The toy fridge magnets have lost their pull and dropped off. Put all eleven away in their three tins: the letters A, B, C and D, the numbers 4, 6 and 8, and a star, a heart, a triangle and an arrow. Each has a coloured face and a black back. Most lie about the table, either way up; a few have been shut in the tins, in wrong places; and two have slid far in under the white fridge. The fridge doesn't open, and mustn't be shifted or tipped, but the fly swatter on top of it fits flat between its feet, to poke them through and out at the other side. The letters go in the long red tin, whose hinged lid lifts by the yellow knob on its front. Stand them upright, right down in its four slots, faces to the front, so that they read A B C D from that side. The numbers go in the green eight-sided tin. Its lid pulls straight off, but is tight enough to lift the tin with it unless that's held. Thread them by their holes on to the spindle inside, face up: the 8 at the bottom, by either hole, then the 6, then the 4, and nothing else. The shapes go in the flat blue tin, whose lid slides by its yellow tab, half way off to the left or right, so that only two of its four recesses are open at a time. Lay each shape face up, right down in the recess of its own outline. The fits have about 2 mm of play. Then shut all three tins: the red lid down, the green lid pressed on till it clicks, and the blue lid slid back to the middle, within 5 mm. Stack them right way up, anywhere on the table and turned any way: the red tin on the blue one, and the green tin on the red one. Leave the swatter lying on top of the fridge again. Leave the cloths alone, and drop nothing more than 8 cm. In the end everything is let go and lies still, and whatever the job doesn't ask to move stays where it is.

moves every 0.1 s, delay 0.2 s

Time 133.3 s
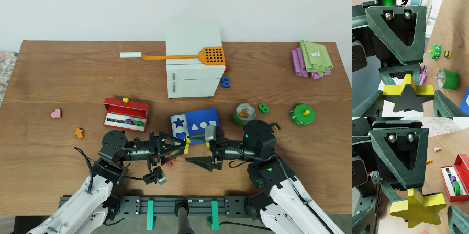C570 R510642279403521509514521597064 L509641280600505506497598480046

hold
hold
hold
hold
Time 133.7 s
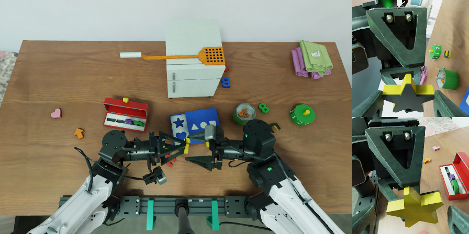C570 R510643279403522510515522596064 L509641280600505506497598480046

R500500500500500500471
R500500500500500500471
R500500500500500500486
R500500500500500500494
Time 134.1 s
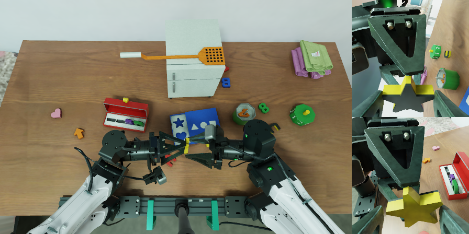C570 R510643279403522510515522596042 L509641280600505506497598480046

R500500500500500500494
R500500500500500500494
R500500500500500500504
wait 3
L500500500500500500515
L500500500500500500515
L500500500500500500510
